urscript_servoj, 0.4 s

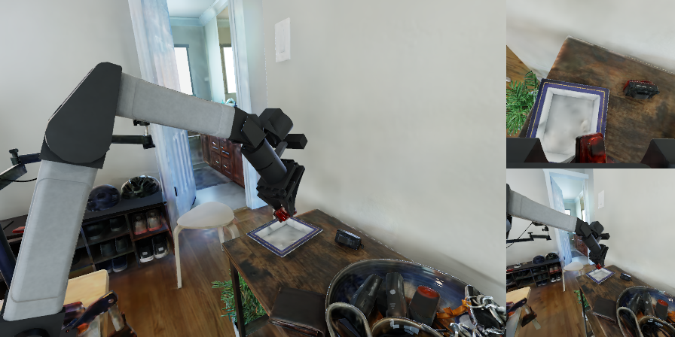R joints 12 116 95 -34 -2 -9, 483 98 119, 57 15 -81, 34 -94 7, 33. Camera 194 -357 410, 41 86 -31, 89 -45 -8
servoj([0.2052, 2.0225, 1.6626, -0.5865, -0.0276, -0.1603])
rq_move(140)

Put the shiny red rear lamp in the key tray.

servoj([0.3437, 2.0797, 1.6584, -0.5249, 0.1194, 0.0600])
rq_move(255)
